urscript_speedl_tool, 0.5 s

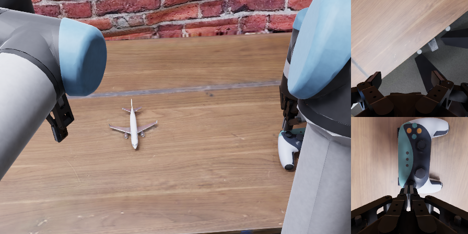R 273 758 742, 0 100 0, 17 0 -99, 1. L -224 523 510, 1 100 0, 83 -1 -56, 85. Camera 845, 0 70 71, 100 0 0

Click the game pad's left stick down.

speedl(in_tool([0.003, 0.004, 0.007, 0.00, 0.00, 0.00]), a=5) # right
rq_move(255) # right
speedl(in_tool([0.000, 0.000, 0.000, 0.00, 0.00, 0.00]), a=5) # left
rq_move(0) # left
